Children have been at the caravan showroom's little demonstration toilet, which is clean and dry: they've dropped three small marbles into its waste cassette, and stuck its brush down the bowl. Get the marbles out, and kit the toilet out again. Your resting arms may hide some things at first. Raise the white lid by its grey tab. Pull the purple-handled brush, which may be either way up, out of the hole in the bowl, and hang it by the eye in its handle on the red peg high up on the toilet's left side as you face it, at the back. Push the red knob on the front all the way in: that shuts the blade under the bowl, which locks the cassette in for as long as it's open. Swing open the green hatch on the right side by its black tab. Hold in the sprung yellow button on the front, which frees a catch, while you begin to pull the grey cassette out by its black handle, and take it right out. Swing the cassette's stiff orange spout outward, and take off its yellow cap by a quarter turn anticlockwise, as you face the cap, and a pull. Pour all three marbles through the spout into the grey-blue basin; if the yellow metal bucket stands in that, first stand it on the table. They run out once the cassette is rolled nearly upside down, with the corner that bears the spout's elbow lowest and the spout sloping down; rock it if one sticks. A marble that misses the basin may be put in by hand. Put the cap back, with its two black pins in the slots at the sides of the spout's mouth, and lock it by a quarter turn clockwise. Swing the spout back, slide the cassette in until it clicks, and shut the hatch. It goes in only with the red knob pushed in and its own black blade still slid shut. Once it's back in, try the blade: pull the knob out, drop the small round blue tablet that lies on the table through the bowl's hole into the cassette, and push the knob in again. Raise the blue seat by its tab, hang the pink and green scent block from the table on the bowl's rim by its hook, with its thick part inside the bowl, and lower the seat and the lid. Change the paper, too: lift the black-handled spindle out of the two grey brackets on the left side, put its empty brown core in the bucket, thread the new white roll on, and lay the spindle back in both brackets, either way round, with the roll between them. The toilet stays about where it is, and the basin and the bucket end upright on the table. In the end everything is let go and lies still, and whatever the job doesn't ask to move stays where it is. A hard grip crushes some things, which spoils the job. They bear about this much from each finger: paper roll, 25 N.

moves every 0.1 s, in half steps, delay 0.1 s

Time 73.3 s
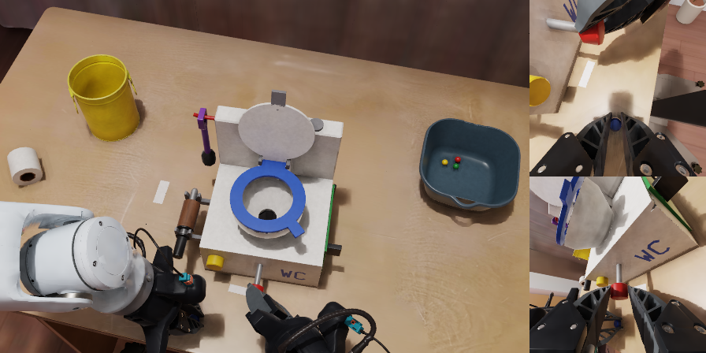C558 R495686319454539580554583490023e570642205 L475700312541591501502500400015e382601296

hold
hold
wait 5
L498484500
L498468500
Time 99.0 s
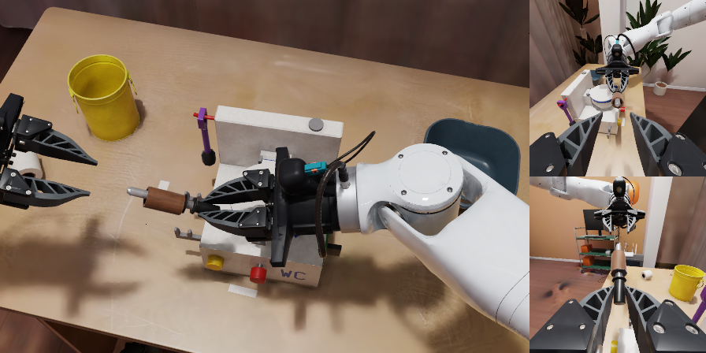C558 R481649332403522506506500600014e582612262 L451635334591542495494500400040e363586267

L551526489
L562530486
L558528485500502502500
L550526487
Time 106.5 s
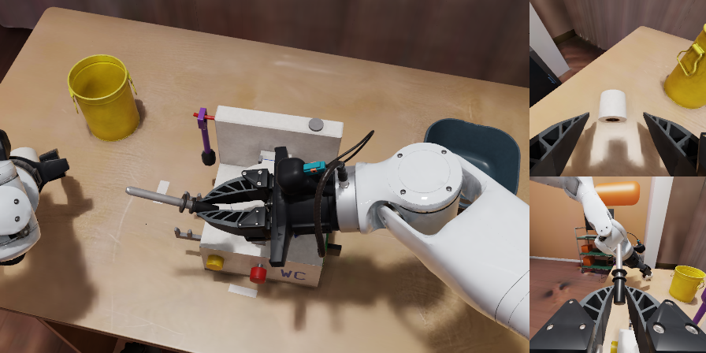C558 R480649332403522505505500600014e582612262 L405689370473571565592499540075e376589292

L483534531
L486530526500500502495
L489526523500500502495
L495516512500500500491
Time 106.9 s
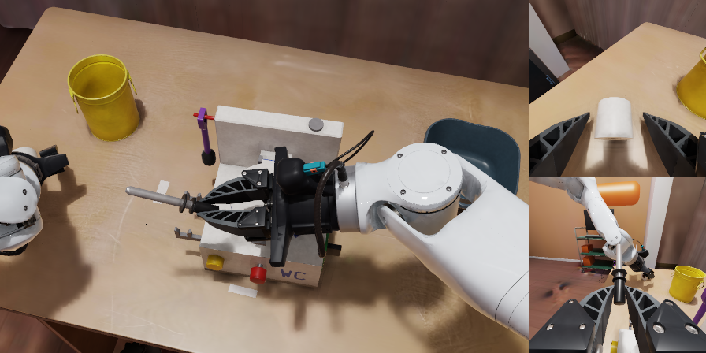C558 R480649332403522505505500600014e582612262 L402694375472571565592500540074e379592295

L497504505500500500491
L500502500500500500491
L500500500500500500491
L502500500500500500491
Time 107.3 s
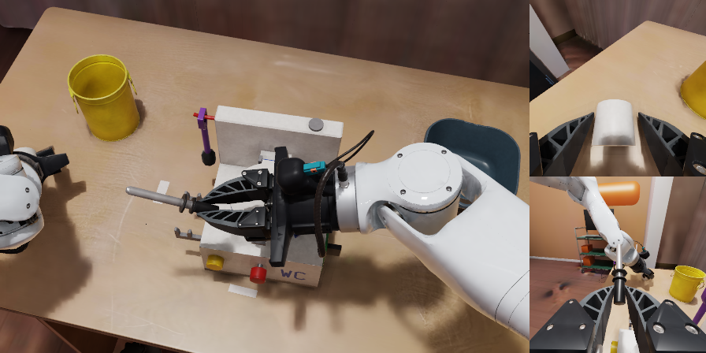C558 R480649332403522505505500600014e582612262 L401696376472571565592500540060e380593296

L502500500500500500491
L500500500500500500491
L500500500500500500491
L500500500500500500491
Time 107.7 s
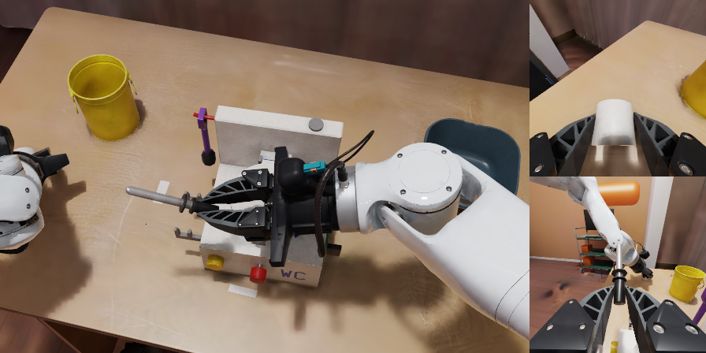C558 R480649332403522505505500600014e582612262 L401696376472571565592500540049e380593296

L500500500500500500494
L500500500500500500495
L500500500500500500495
L500486500500500500506
L500472500
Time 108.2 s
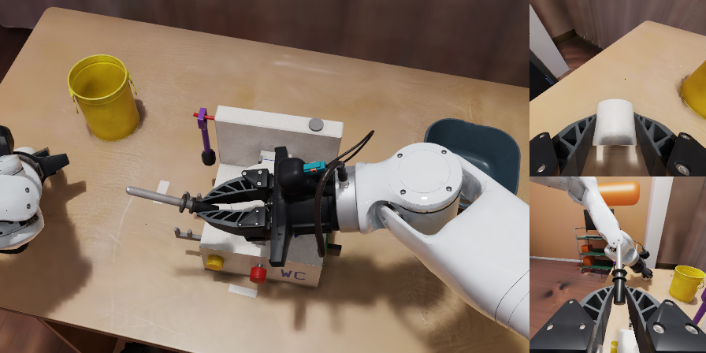C558 R480649332403522505505500600014e582612262 L401696376472571565592500540046e379592295

L507428494500510498500
L514392488498520499500
L522370482495538495500
L533366475490556494500e428488374
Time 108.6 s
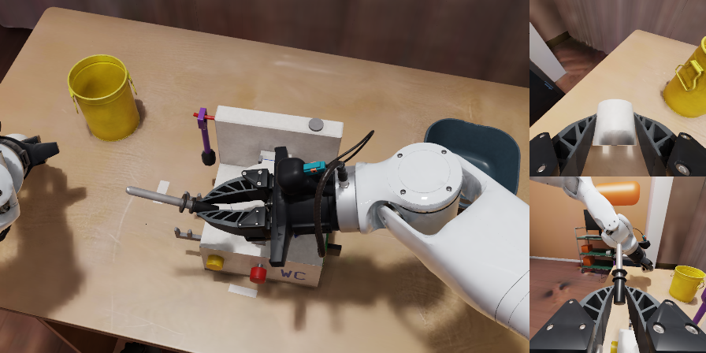C558 R480649332403522505505500600014e582612262 L402684374476572565594501533046e374588289

L537366466489568497500
L543368460489576497500
L552380452486584502500
L556388446487588505500
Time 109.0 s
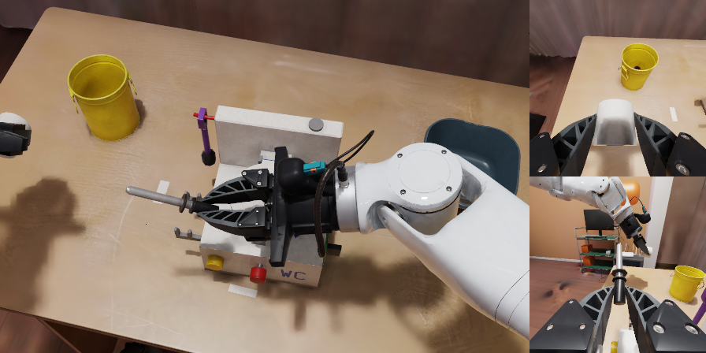C558 R480649332403522505505500600014e582612262 L413657364515581556596500473046e362587265

L566406442487590507500
L569418431485596512500
L584434417485608520500
L597440405484622525500e525472582
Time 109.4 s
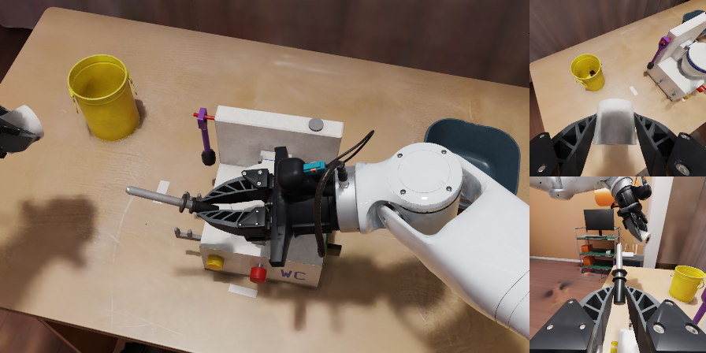C558 R480649332403522505505500600014e582612262 L425642355538585536569500427046e362586265

L610458396485630531500e536472600
L616476390488632534500e550470615
L600494408492592527500e544480592
L576504441497540513500e530490552
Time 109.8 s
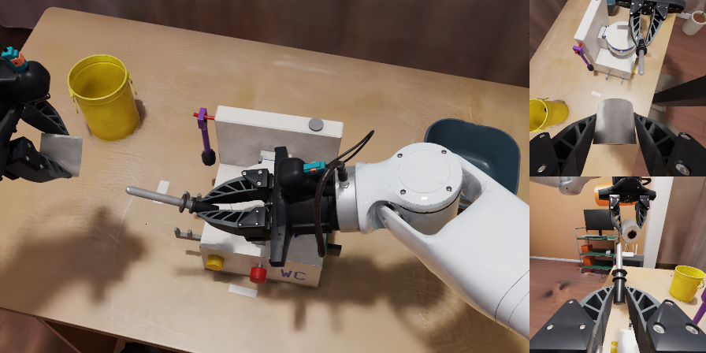C558 R480649332403522505505500600014e582612262 L445635339538593503505501400046e367582278

L535506475499510502500
L511502493
hold
hold
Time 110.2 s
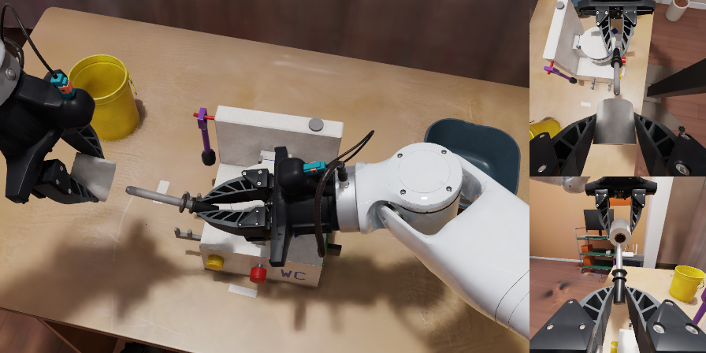C558 R480649332403522505505500600014e582612262 L452636333535594498494500400046e370581284

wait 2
L503506497
L509510496
L513512493
L515512492500500502500
L517512494
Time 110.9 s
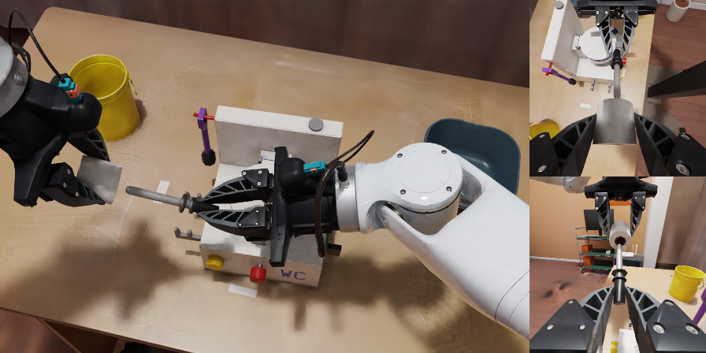C558 R480649332403522505505500600014e582612262 L453637333535594498494500400046e371581284

L521512495
L526512495
L530514494
L536516495
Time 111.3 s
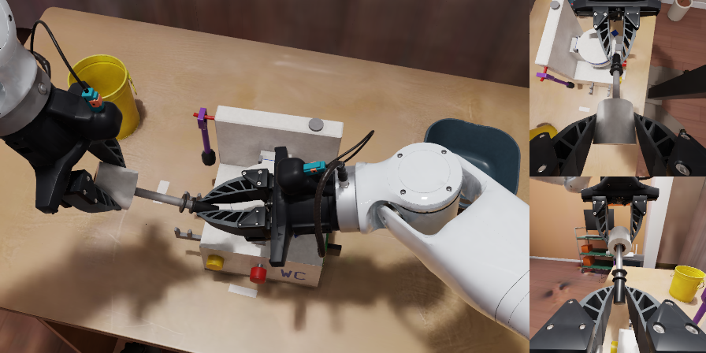C558 R480649332403522505505500600015e582612262 L458640333534594498495500400046e373581288

L542520493
L544520493
L544520493
L534516495e520490522
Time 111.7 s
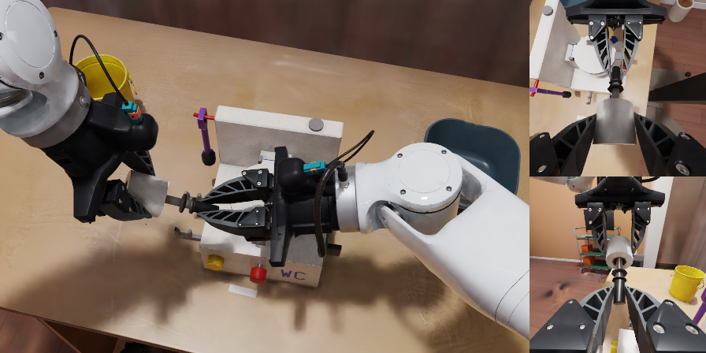C558 R480649332403522505505500600015e582612262 L466644332534594499495500400046e377582293

L524512498e514486515
L509504502
hold
hold
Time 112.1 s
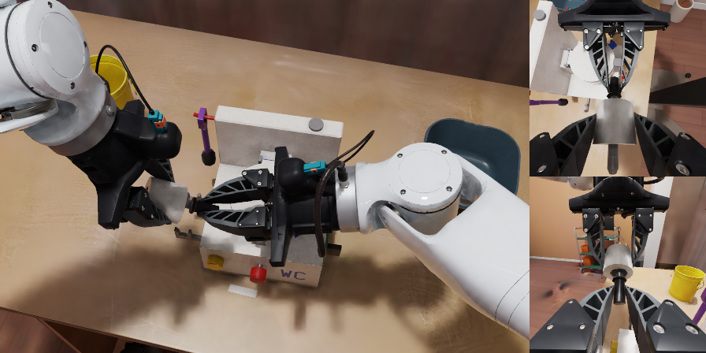C558 R480649332403522505506500600015e582612262 L471646332534594498494500400046e379580296

hold
L500500500500500500516
L500500500500500500516
L500500500500500500511
